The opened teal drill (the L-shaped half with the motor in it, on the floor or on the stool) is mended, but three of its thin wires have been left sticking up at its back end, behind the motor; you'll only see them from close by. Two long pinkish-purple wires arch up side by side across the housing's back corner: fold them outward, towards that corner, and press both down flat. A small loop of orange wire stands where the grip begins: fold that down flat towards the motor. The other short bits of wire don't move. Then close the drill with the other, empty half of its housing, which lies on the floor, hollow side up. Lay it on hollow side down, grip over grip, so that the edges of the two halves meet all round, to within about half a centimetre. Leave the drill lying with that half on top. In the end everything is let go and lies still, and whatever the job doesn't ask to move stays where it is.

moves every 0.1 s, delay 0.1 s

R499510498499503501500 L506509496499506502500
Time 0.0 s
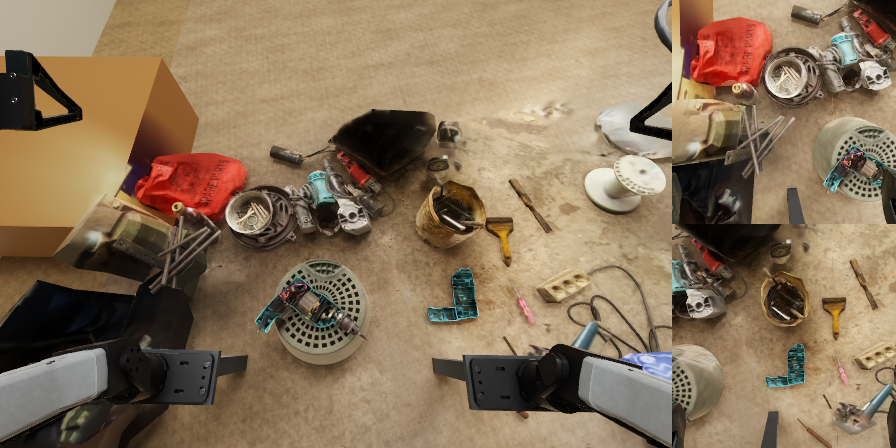C568 R590563304501589545600500499098 L412563310503589546600499497098

R497519496498506502500 L512518492498512503500
R494537492497512503500 L523535485497524506500
R492544490499517504500 L533541480499534509500
R490556488500524504500 L541546477501542510500
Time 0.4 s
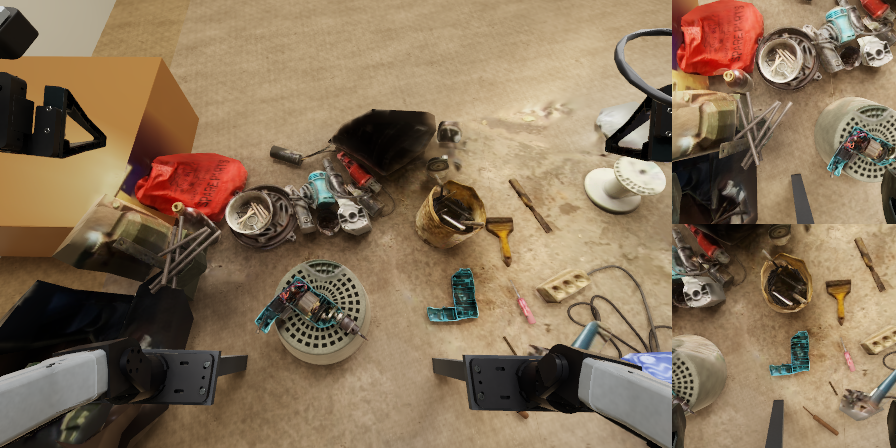C568 R587576301501593537600502492098 L418576305507593537598501480098

R491563490501529505500 L544549477502547511500
R491569492500533505500 L545552479501549511500
R493571494501535505500 L545555480501550511500
R493571496502537505500 L543555481501550511500
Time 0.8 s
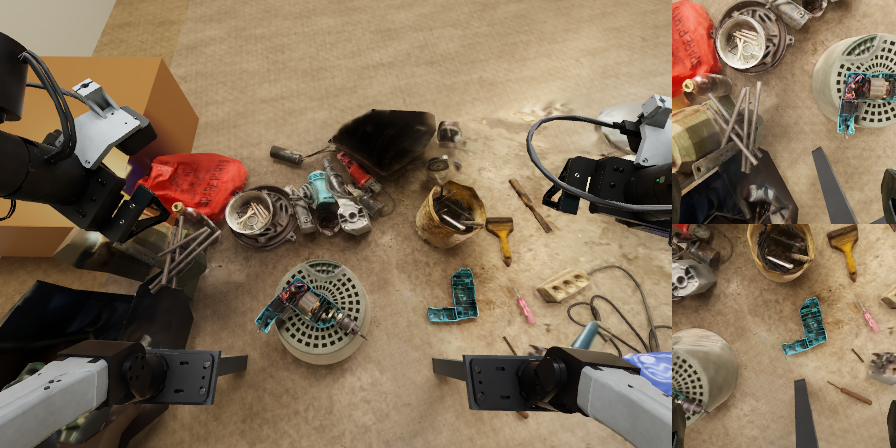C568 R583602293505596527594504467098 L433595295514596525576506435098

R493572495502537505500 L542556481502550511500
R492572496503538505500 L541556481502549511500
R491574497502537505500 L542557481502549511500
R491576498501537506500 L542559482500548511500
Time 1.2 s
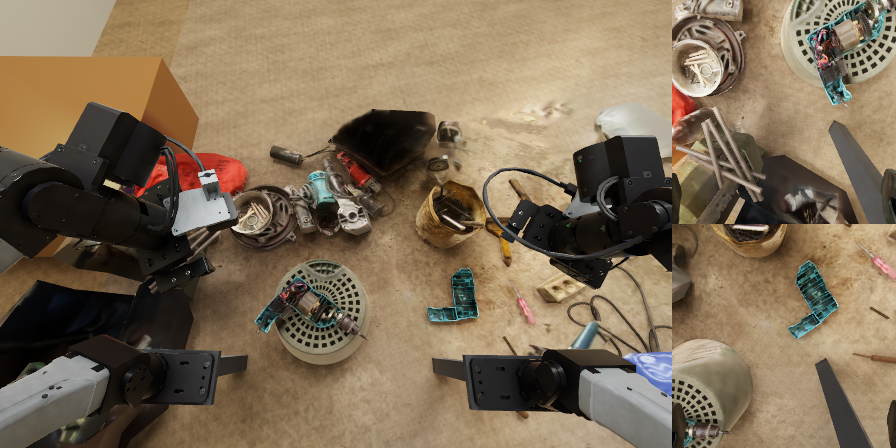C568 R579625287508598519582504442098 L446613286514598514537508408098

R490576498501537506500 L542562482499548511500
R490571500503535505500 L541565483499546510500
R489567503504533505500 L540567484499545509500
R490562505505531505500 L536571487500539507500
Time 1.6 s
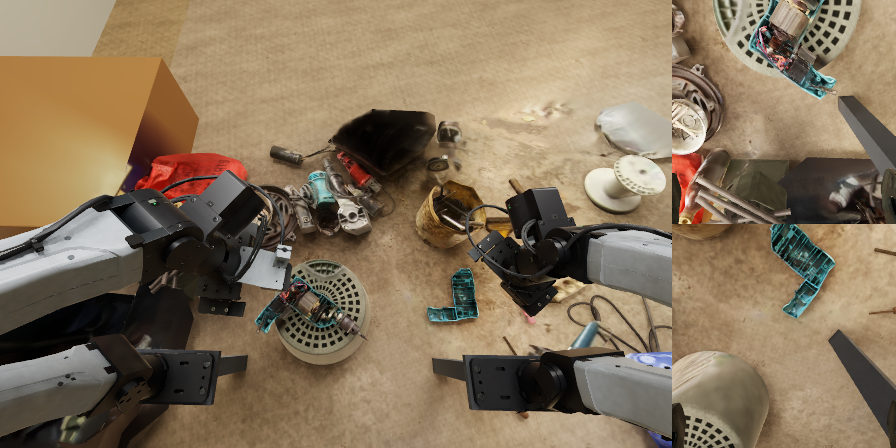C568 R576651281509599507560501420098 L459634277506600502486503401098

R489559506505529505500 L532573489501534505500
R489558506505527506500 L525572493502526502500
R488558504505525506500 L521569497502521500500
R491561502504523506500 L516564501503514499500
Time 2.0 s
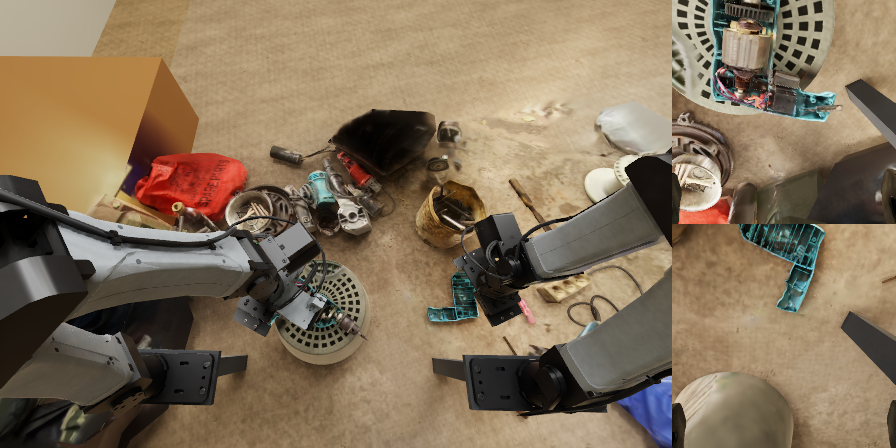C568 R574672277509600501537498407098 L468659272498600497454496411098

R491562503504522506500 L512560502503510498500
R494563508505520506500 L510546504503507497500
R496563510506518506500 L510534505503504497500
R499562506505515506500 L511517506503503497500
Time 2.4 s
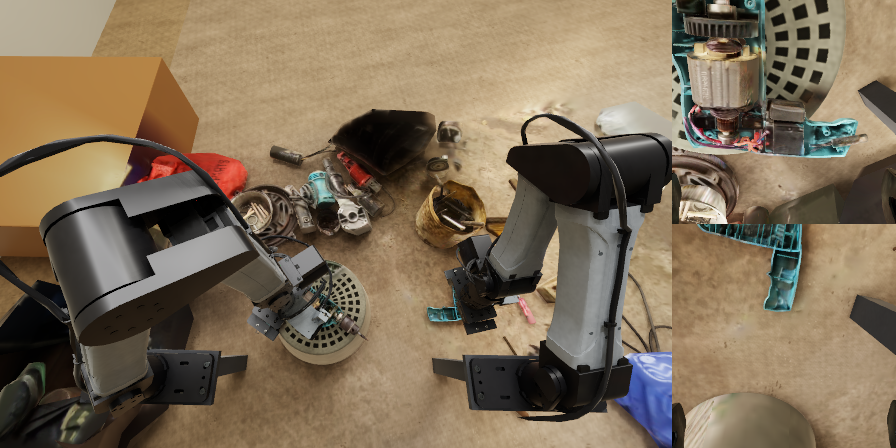C568 R573696275505600499518498402098 L469679270496600497446495416098

R503560501503513505500 L509508506502502498500
R506560497501511504500 L505502503
R508561496500509504500 L501502499
R511560493499507503500 L498502498
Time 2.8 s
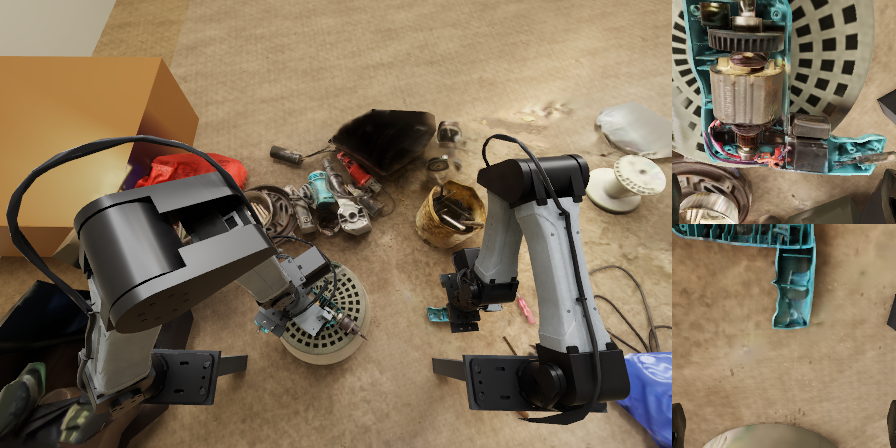C568 R575714275503600501507501400098 L472680272500600500446500416098

R513558489498504503500 L497502497499502502500
R511545487497501502500 L497502497
R508534487497498502500 L496502496
R502518488497497502500 L496501497
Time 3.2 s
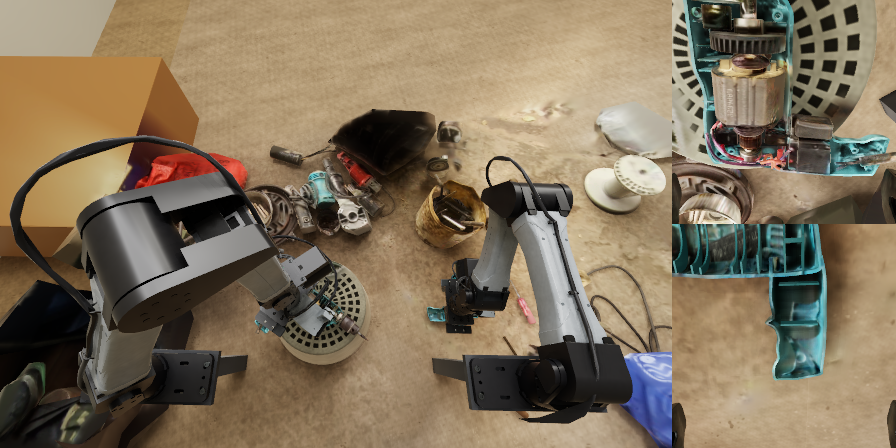C568 R580733275502600503499503400098 L472681272500600500445500417098

R499509489497497502500 L497500498
R497503487496498502500 L497500498
R497503487496498502500 L497500498
R497503487496499502500 L498500498
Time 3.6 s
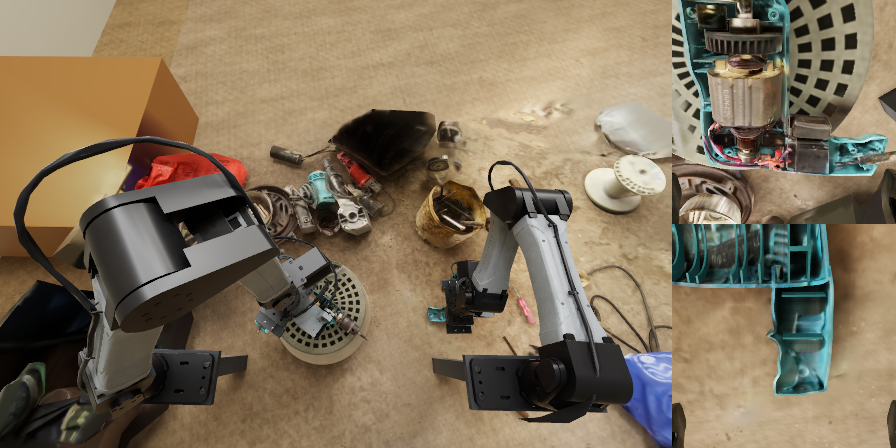C568 R581735276502600504501504400098 L472681272500600500444499417098

R497503486496499502500 L498500498
R498502488496500501500 L498500499
R499502491496500501500
R499501494
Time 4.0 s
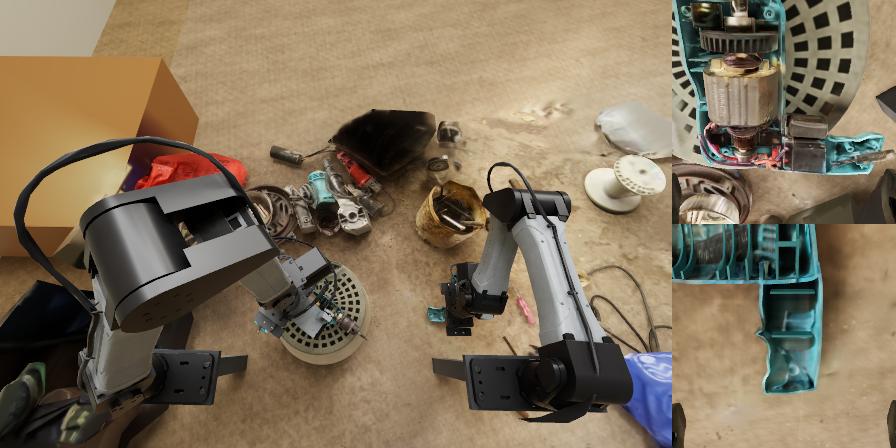C568 R580735274501600502502502400098 L471681272499600499444499417098

R499500495
R499500494
R500500496
R500500497
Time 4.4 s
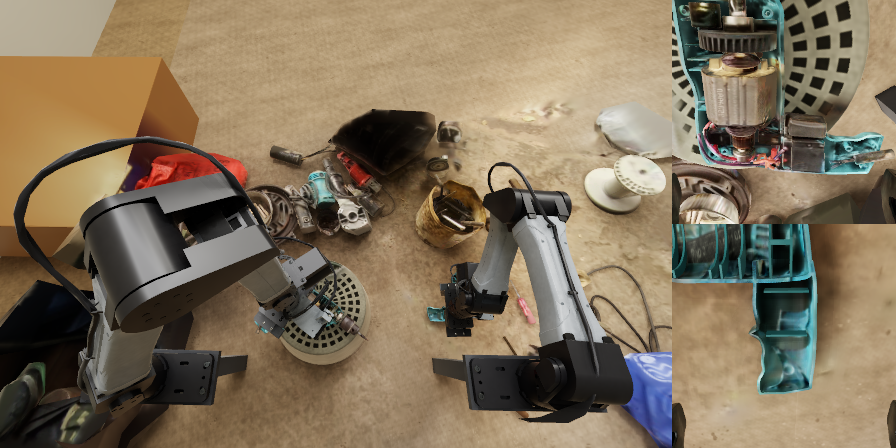C568 R580735273500600501502501400098 L471681272499600499444498417098

hold
hold
hold
hold
R499510501501501500495 L495504506500500500460
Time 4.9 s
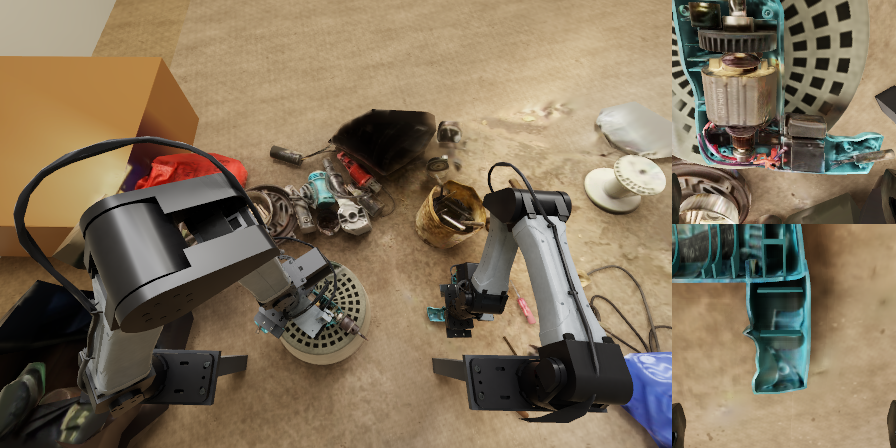C568 R580735272500600500502500400098 L471681272499600499444498417098

R497520501501501500495 L489508512500500500460
R496528501500501500494 L485512517500501500460
R496528499 L485513522501501499460
R496524499 L489513525503502497460
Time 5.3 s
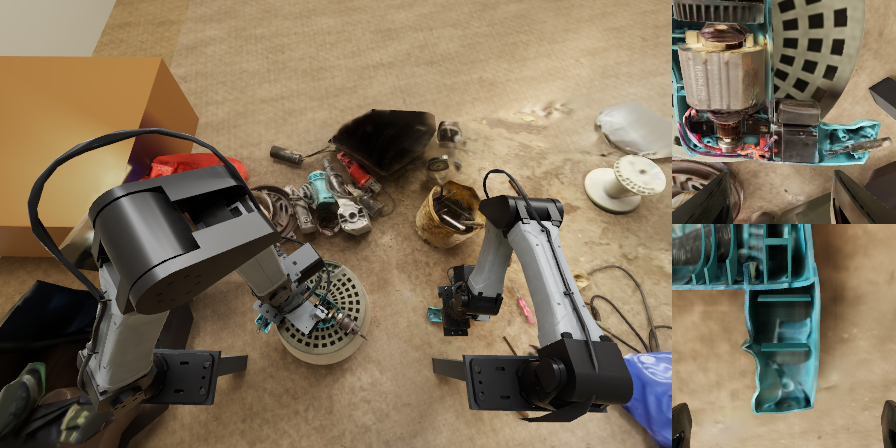C568 R580742273500600501502501400091 L466684273495600496445494417040

R497520499 L492513527504503496470
R498518498 L494515526504503496485
R498518498 L495516524504503496500
R498517498 L502517516504503496500
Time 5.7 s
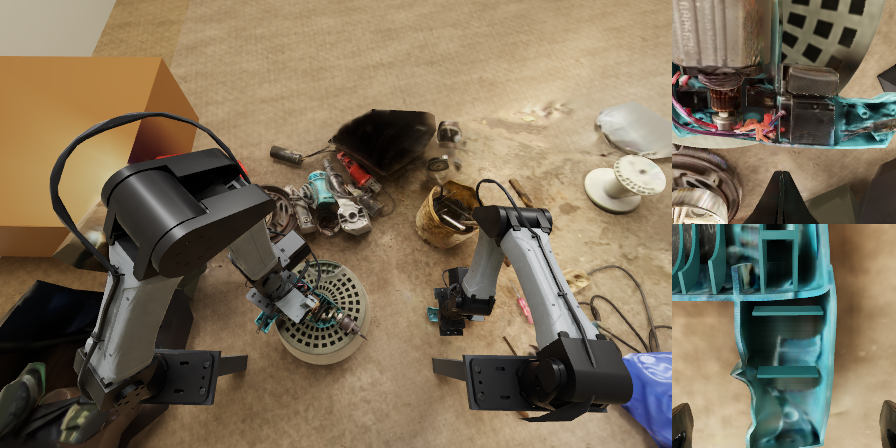C568 R580750273500600501502501400091 L460689280496600496445494417000

R498516498 L507518509503503497500
R498510498 L512517504503502497500
R498505498 L515515502503501497500
R498501499500502500460 L518512500504501497500
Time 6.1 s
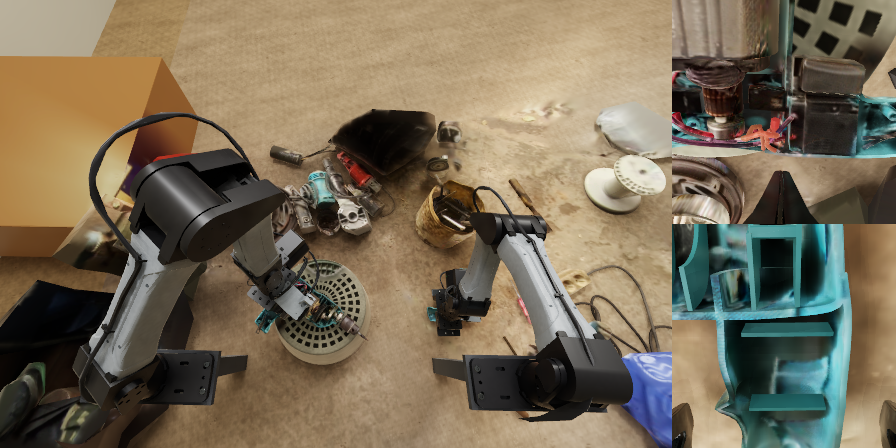C568 R580754273500600500502500400091 L460694280495600496443494418000

R498500499500502500460 L519510498503500497500
R498500499500502500460 L519508498503498497500
R498500500500502500460 L517507499503497497500
R499500500500501500460 L514505500503497497500
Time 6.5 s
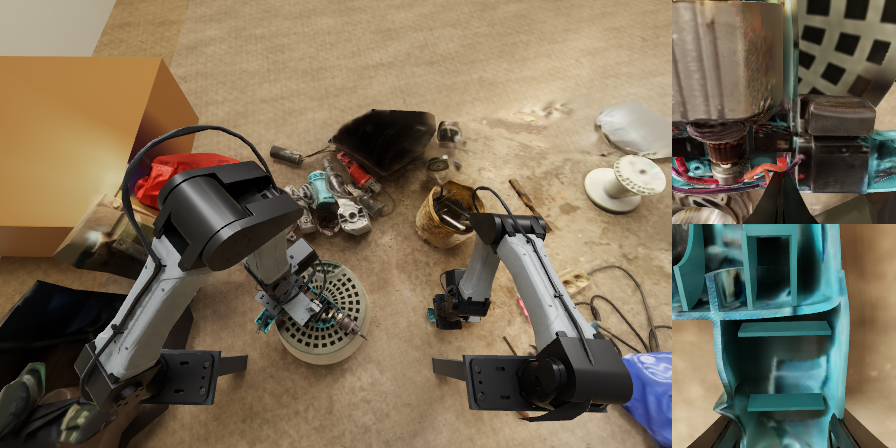C568 R579754273500600500501500400041 L464697279495600497441495420000

R499500500500501500461 L510503502502497496500
R499500499500501500461 L508502503502497496500
R500500499500501500461 L508502503502497496500
R500500499 L508502503502498496500
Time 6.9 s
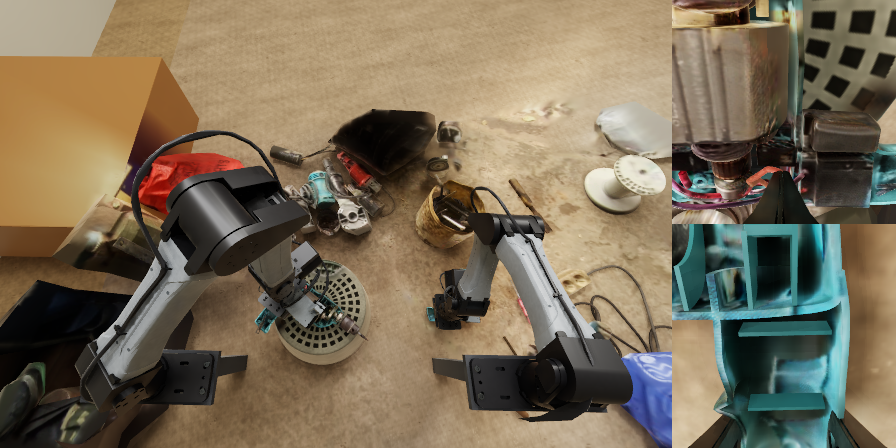C568 R579754273500600500500500400041 L465698278495600498442495419000

L508502503502498496500
R500494500 L507502503502499496500
R500487500 L506502502501499497500
R498478500 L506502502501500497500
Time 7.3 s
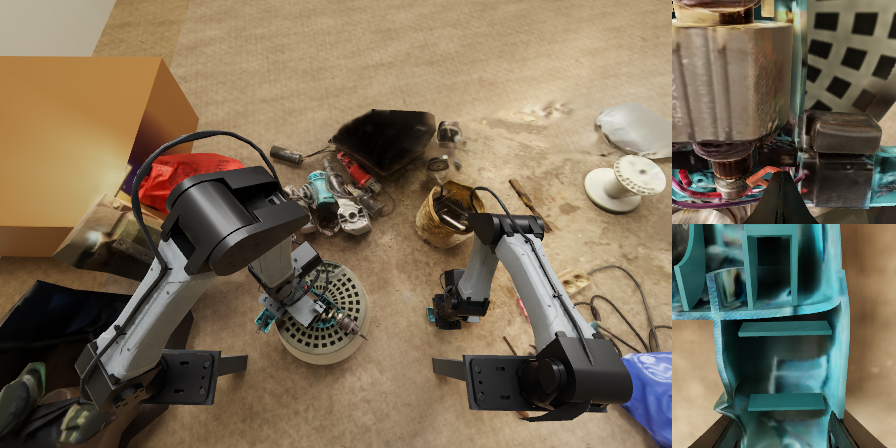C568 R579754272500600500500500400041 L465698278495600498443495418000

R497470503 L506502502501500497500
R496468516504499499490 L506502502501500497500
R497471528507499499490 L506502502501500497500
R497475533509500499490 L506502502501500497500
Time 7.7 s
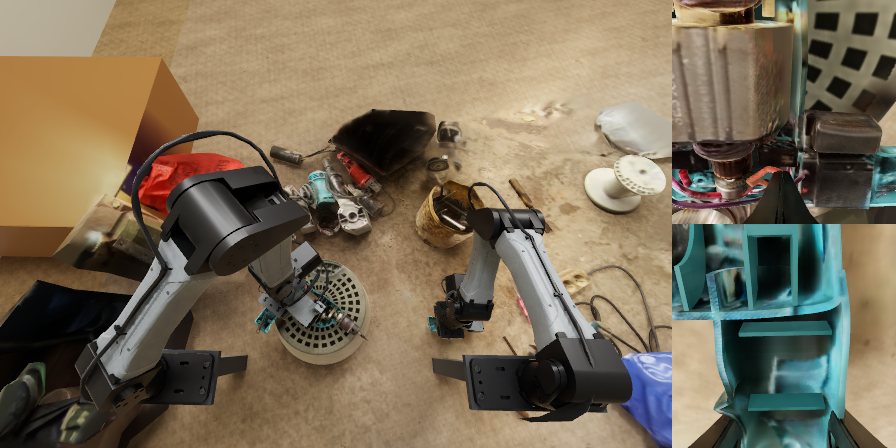C568 R577747265499600493500493400041 L465698278495600498443496418000

R498478529508500499490 L506502502501500497500
R498482523506500499490 L506502502501500497500
R498484520505500499490 L506502502501500497500
R499485520505500499490 L506502502501500497500
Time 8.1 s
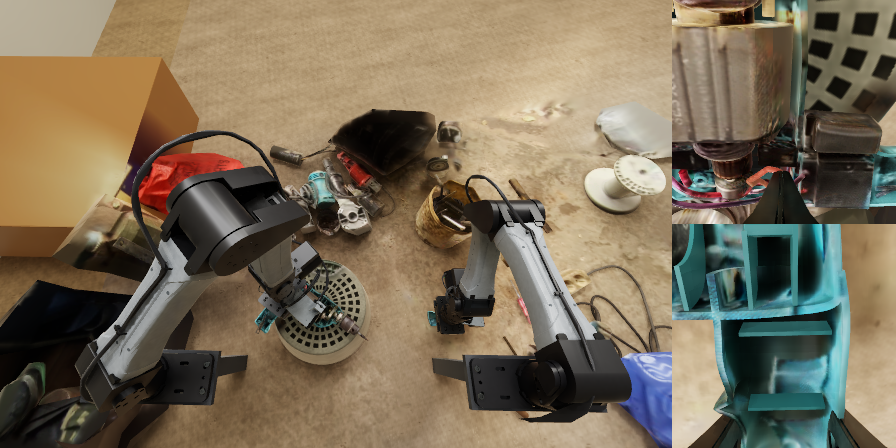C568 R576742268499600495500495400041 L465698278495600498443496418000

R499484520506500499490 L506502502501500497500
R499483521506500499490 L506502502501500497500
R499484521506500499490 L506502502501500497500
R499487521506500499490 L506502502501500497500
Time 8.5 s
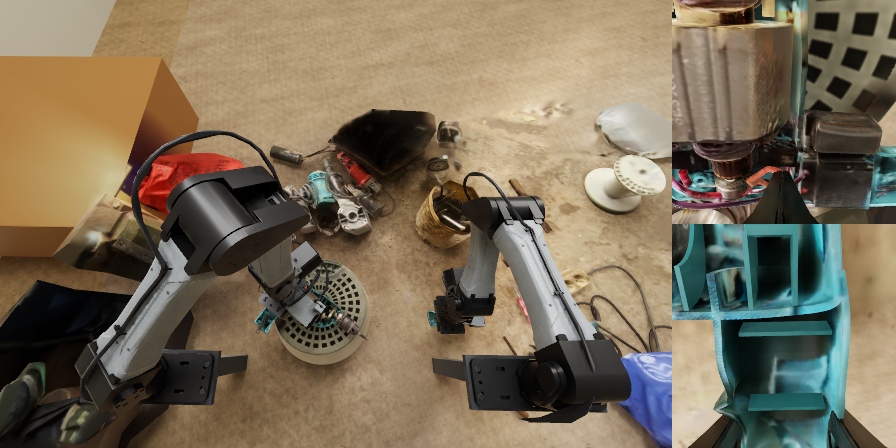C568 R575740268499600495500495400041 L465698278495600498443496418000

R500490522506500499490 L506502502501500497500
R501492520506499500490 L506502502501500497500
R501492520506499499490 L506502502501500497500
R501492519505499499490 L506502502501500497500
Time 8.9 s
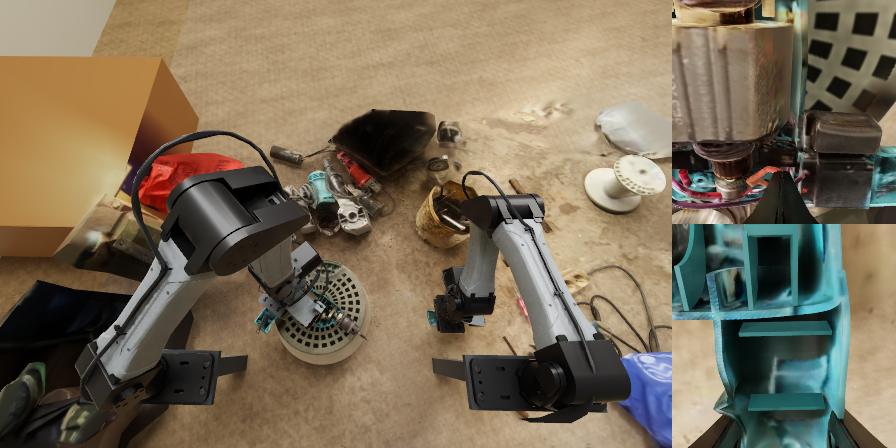C568 R575739269499600495499495400041 L465698278495600498443496418000

R501492519505499499490 L506502502501500497500
R501493518505499499490 L506502502501500497500
R501496513504499499490 L506502502501500497500
R502498505 L506502502501500497500
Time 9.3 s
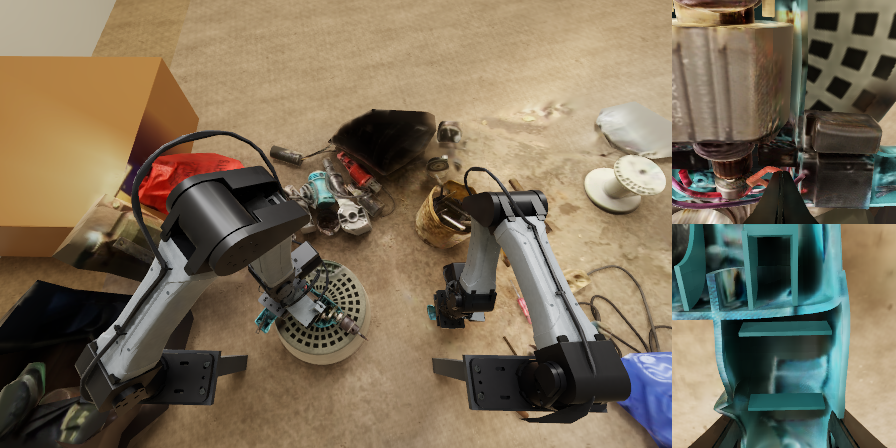C568 R575737273499600499499499400041 L465698278495600498443496418000

R502500499 L506502502501500497500
R502500497 L506502502501500497500
R502500499 L506502502501500497500
R502501499 L506502502501500497500
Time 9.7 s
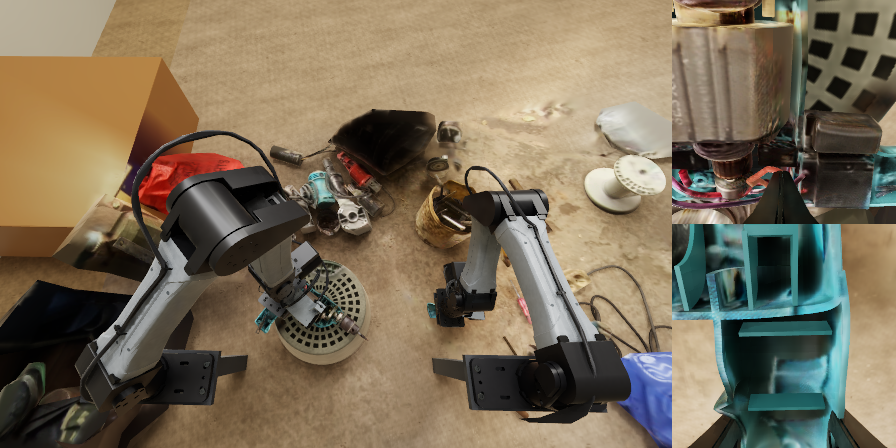C568 R575737274499600500499500400041 L465698278495600498443496418000

L506502502501500497500
L506502502501500497500
L506502502501500497500
L506502502501500497500
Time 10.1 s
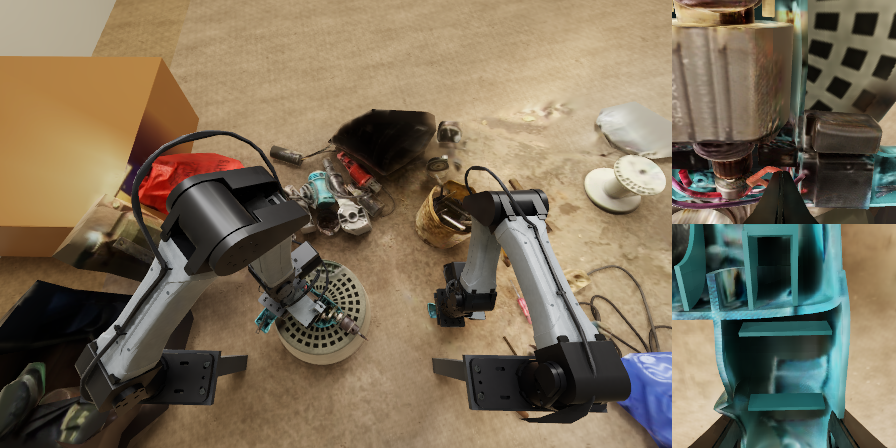C568 R575737274500600500500500400041 L465698278495600498443496418000

L506502502501500497500
L507499502501500497500
L508496503501500497500
L508497503501500497500
L509497503501500497500
L508500503501500497500
L508503502502500496500
L508503502502500496500
L507503502501500497500
L507503501501500497500
L507503501501500497500
L507503501501500497500
L507503501501500497500
L506503501501501497500
L507503501501501497500
L507503501501501497500
L510497506501501497500
L514491510501501497500
L519485514501501497500
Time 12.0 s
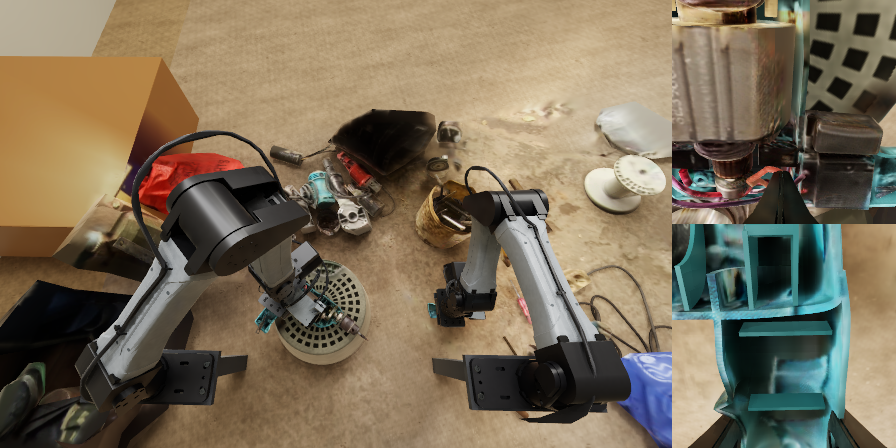C568 R575737274500600500500500400041 L465698278495600498444495418000

L523479519502501496500
L520481519501501497500
L514485516
L507495512
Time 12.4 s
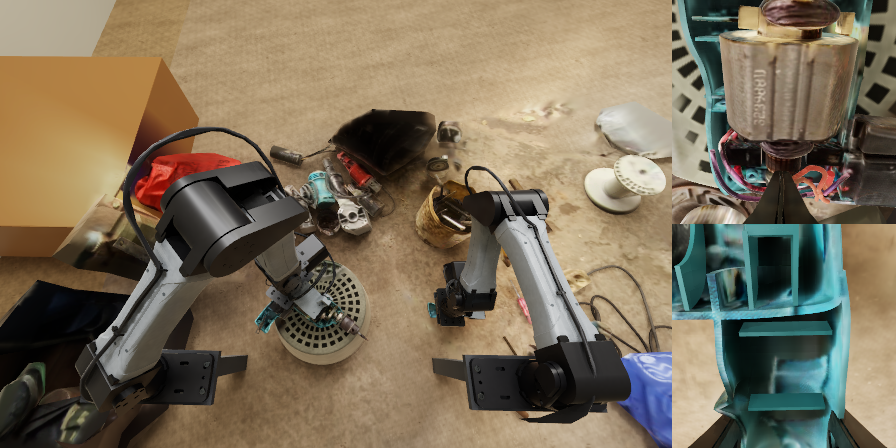C568 R575737274500600500500500400041 L471696283498600501443499418000

L501501508
L497502504
L493505502497501501500
L492506500496501502500
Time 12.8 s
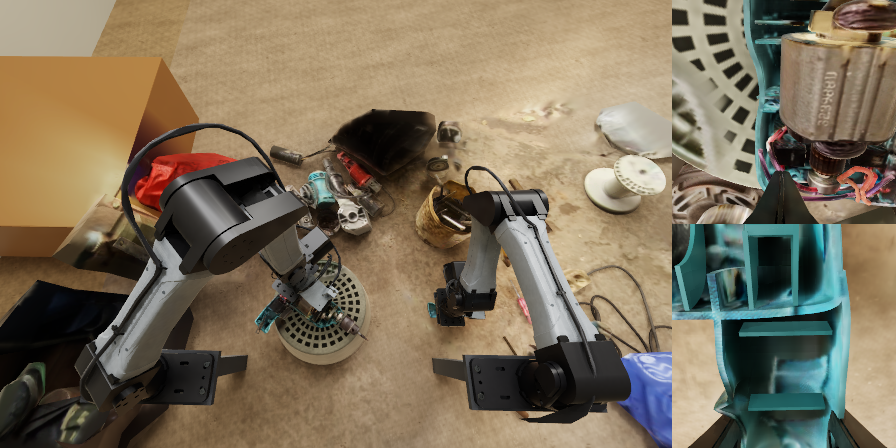C568 R575737274500600500500500400041 L474696287500600502443502418000

L493507501497501502500
L493506499497501502500
L493506498496501502500
L492508498496501501500
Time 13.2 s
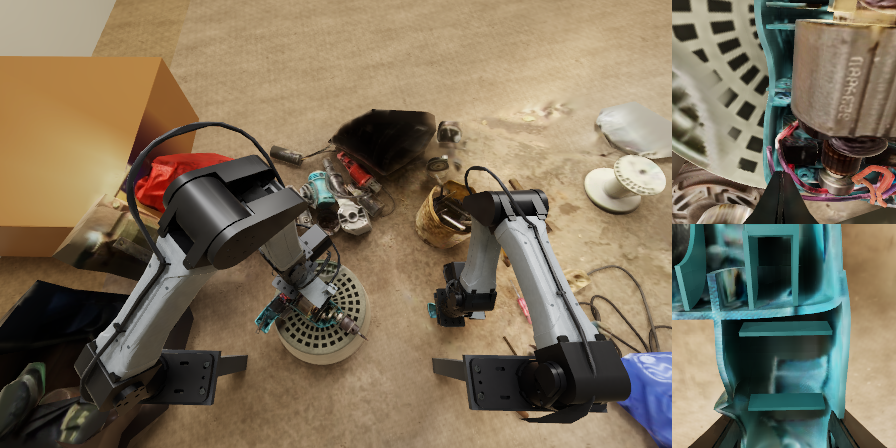C568 R575737274500600500500500400041 L473698289499600503444502417000

L492509498496501501500
L493507495496502501500
L494504493496502501500
L494503492496502501500
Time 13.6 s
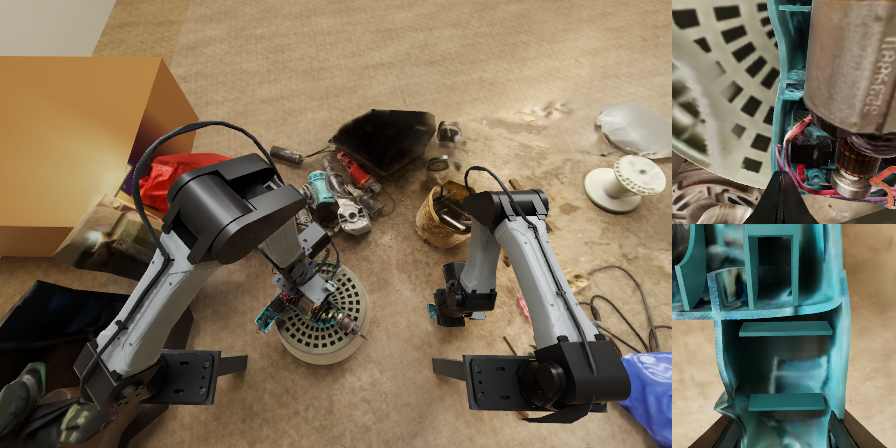C568 R575737274500600500500500400041 L473700291499600503444502417000

L494502492496501501500
L495502492496501501500
L494502492496501501500
L494502492496501501500
L494502492496501501500
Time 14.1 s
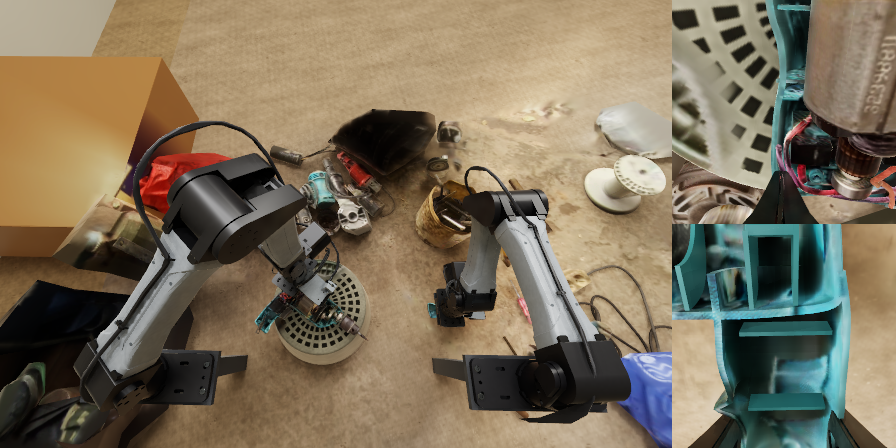C568 R575737274500600500500500400041 L473700291499600503443502418000

L495502492496501501500
L495502492497500502500
L495501492497500502500
L495501492497500502500
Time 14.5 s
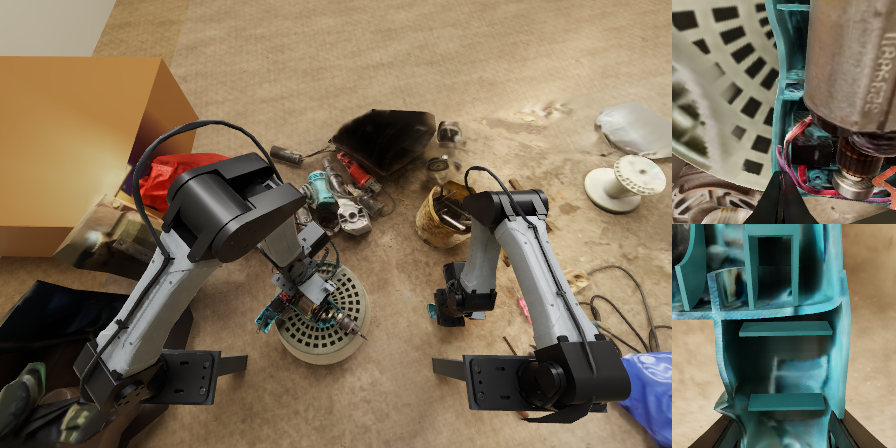C568 R575737274500600500500500400041 L473700291500600502443502418000

L495501493497500502500
L495501493497500502500
L495501493497500502500
L495501493497500502500
L495501493497500502500
L495501494498500502500
L496501495
L497501496
L497500497
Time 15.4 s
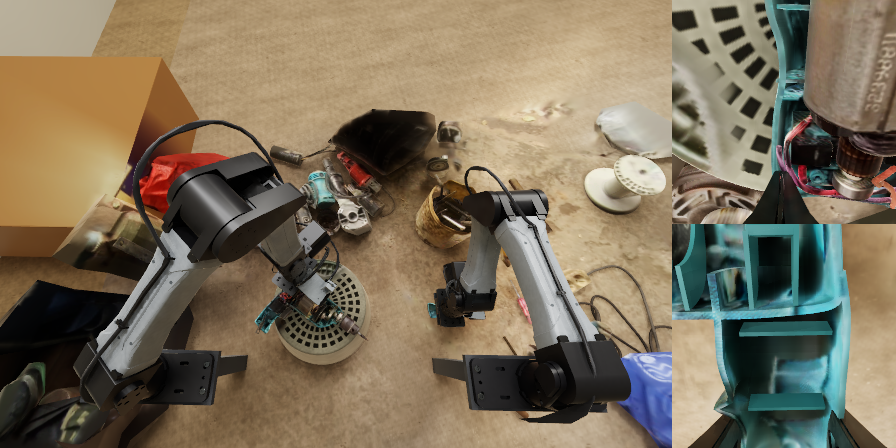C568 R575737274500600500500500400041 L473700291500600502443501418000

L499497500
L501493502
L503489503
L504484504
L504481499
L504479494
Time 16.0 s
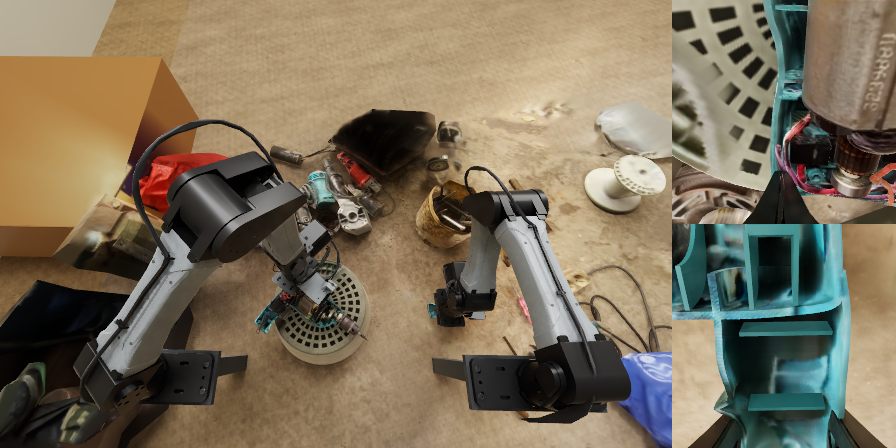C568 R575737274500600500500500400041 L472699291498600500443499418000

L504481492
L504485493
L504489496503499499500
L505491497503499499500
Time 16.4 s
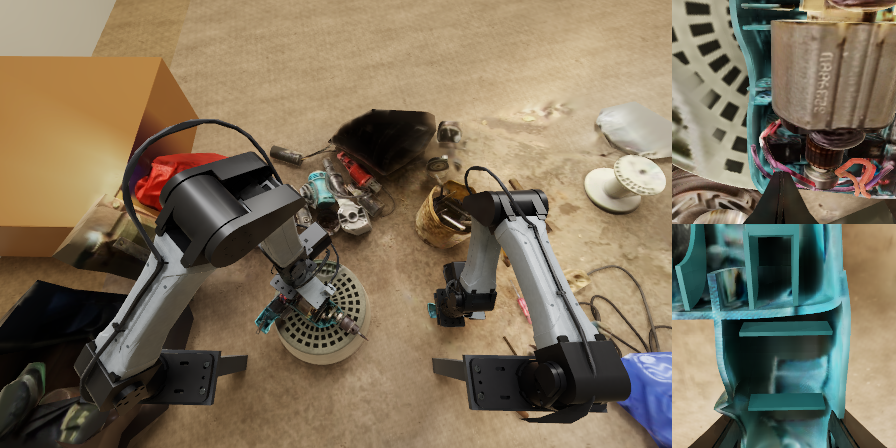C568 R575737274500600500500500400041 L472697287498600497442496418000

L505491498503499499500
L505491498503500499500
L505491498503500498500
L505491498503500498500
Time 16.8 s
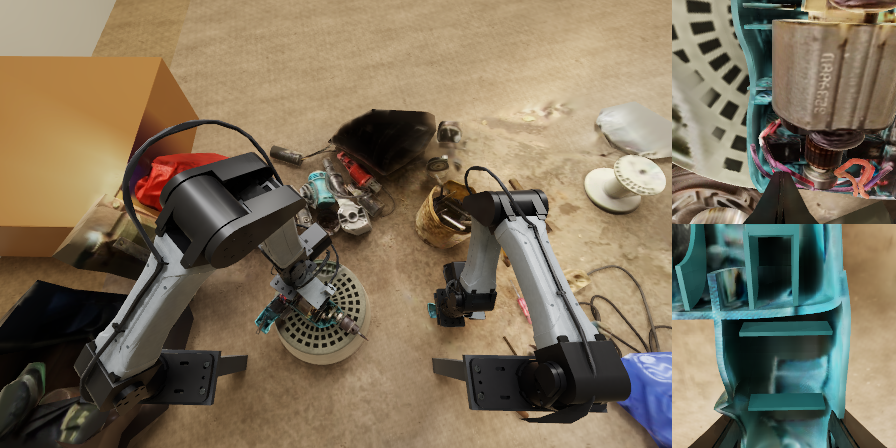C568 R575737274500600500500500400041 L472697287498600498443497418000

L505491498503500498500
L505491498
L505491498
L505491498
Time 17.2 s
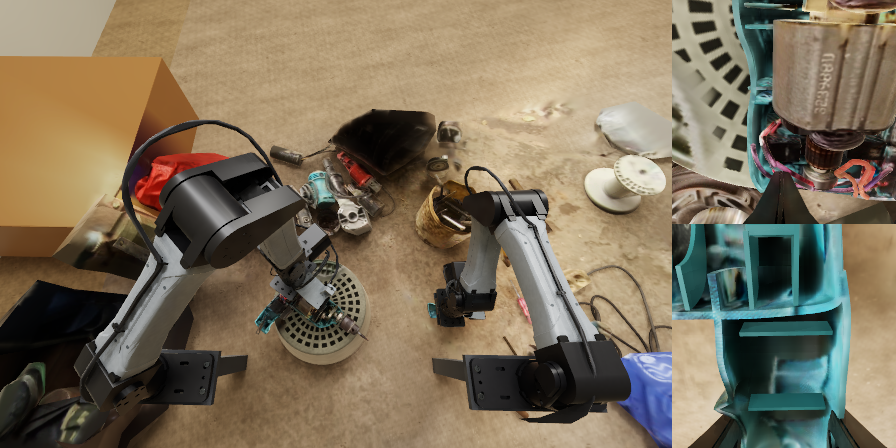C568 R575737274500600500500500400041 L472697287498600499444498417000

L508485501
L510478504
L509480501
L515482510506500496500
L523484522510500493500
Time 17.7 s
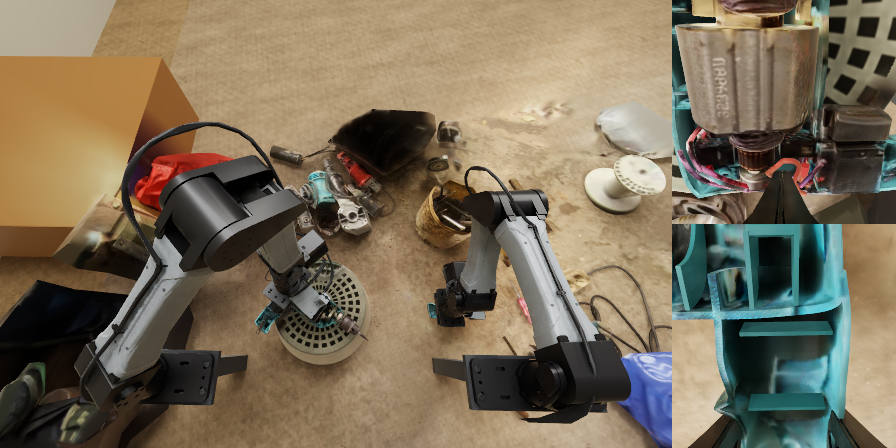C568 R575737274500600500500500400041 L466696279491599489443486419000

L530487530513499491500
L531491532514499490500
L531494532514499490500
L531496532514499490500
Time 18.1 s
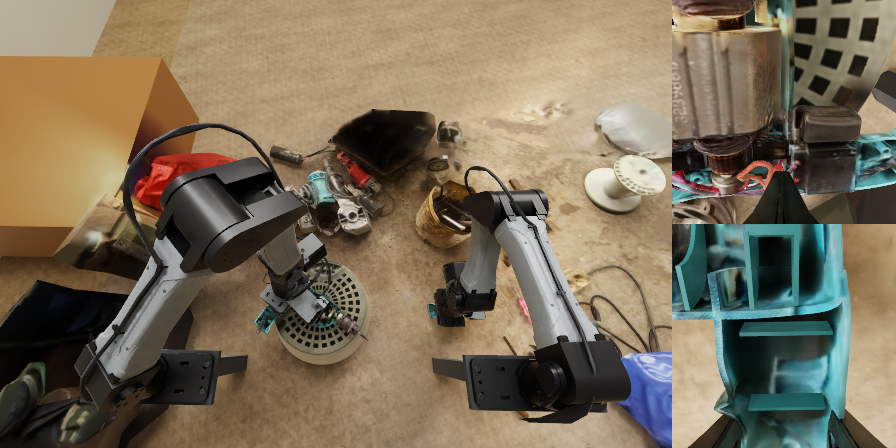C568 R575737274500600500500500400041 L465696277489599487443483419000

L530496532515499490500
L530496532515499490500
L530496533515499490500
L530496533514499490500
L530496533514499490500
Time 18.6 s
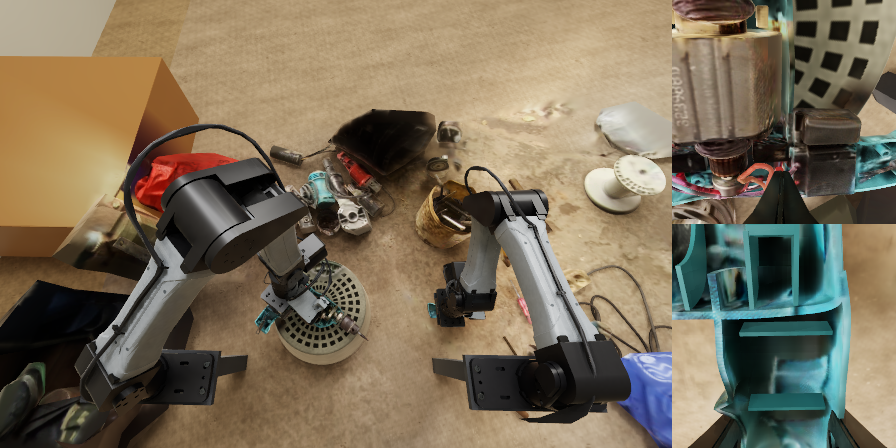C568 R575737274500600500500500400041 L466696277490599487444484419000

L528496532514500490500
L526496530513500491500
L521495525511500493500
L517495521509500494500
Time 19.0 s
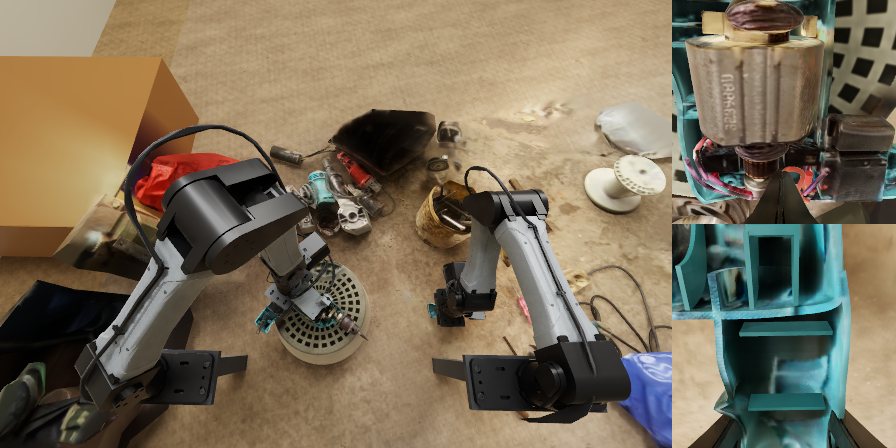C568 R575737274500600500500500400041 L469696281494600493443490418000

L513495515506500495500
L509495510504500497500
L505496506
L502498502
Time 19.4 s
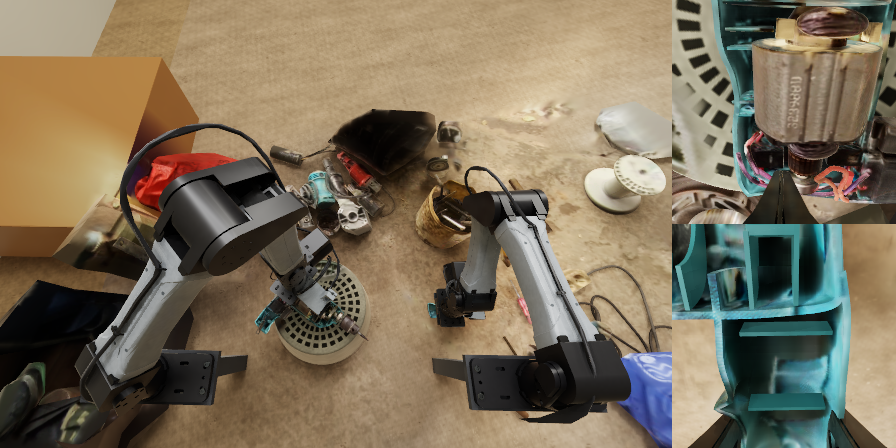C568 R575737274500600500500500400041 L473696285498600499443498418000

hold
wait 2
L499503500
L498505502
L496507505
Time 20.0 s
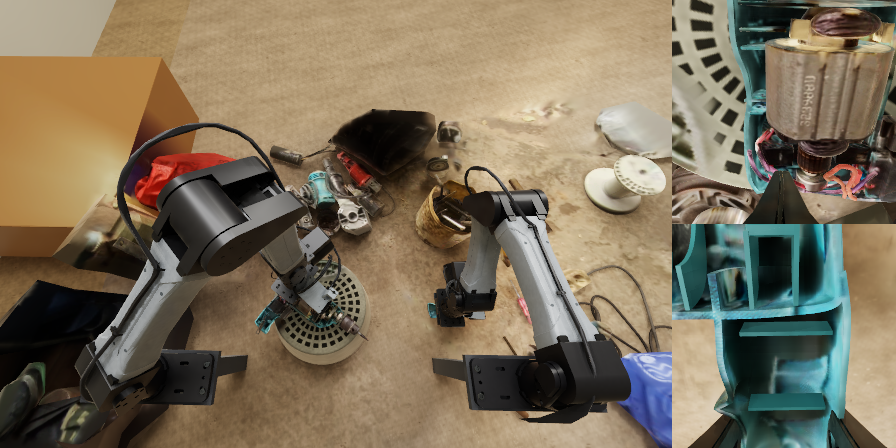C568 R575737274500600500500500400041 L474695286499600500443499418000

L492509506
L490510503
L488512502
L487515500497501502500
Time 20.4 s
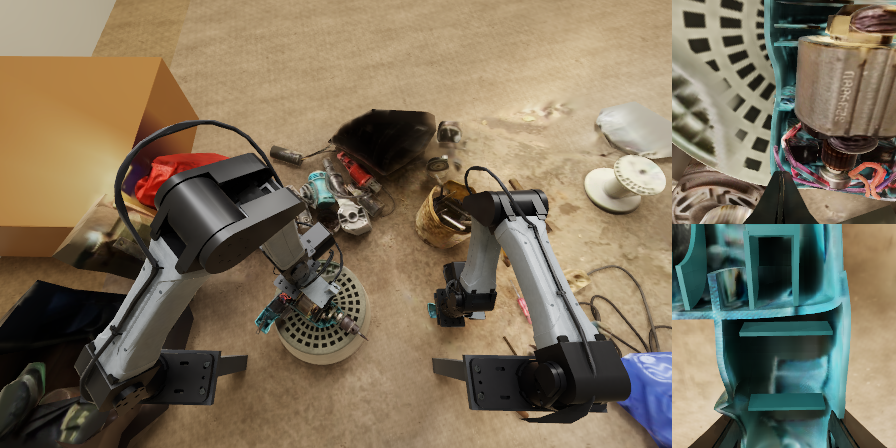C568 R575737274500600500500500400041 L475695289501600501444502417000

L486516498497501503500
L484519496497501503500
L484520495497502504500
L485519494497502503500
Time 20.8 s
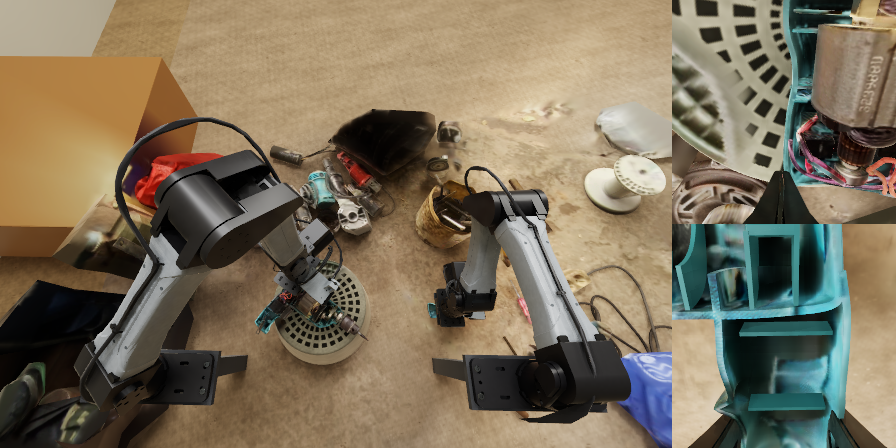C568 R575737274500600500500500400041 L474696291501600502444502417000

L486516494497501503500
L487514493497501503500
L487513492497501503500
L487513492497501503500
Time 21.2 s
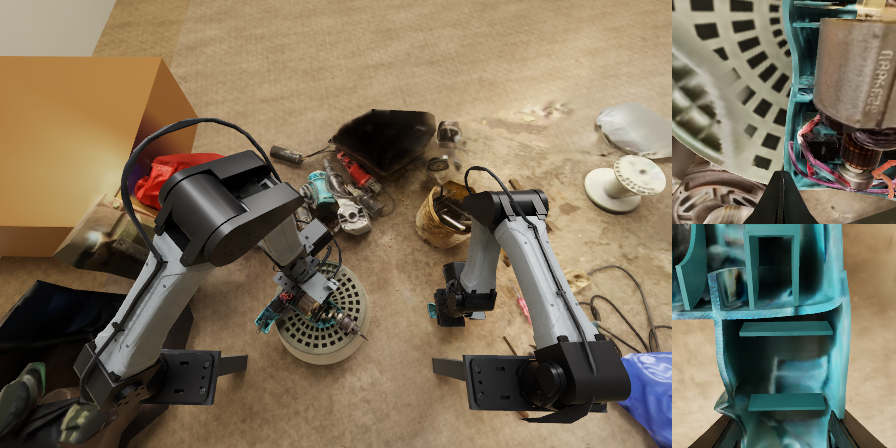C568 R575737274500600500500500400041 L474697291501600502444502417000

L487513492496501503500
L488511492497501503500
L492506496
L497502498
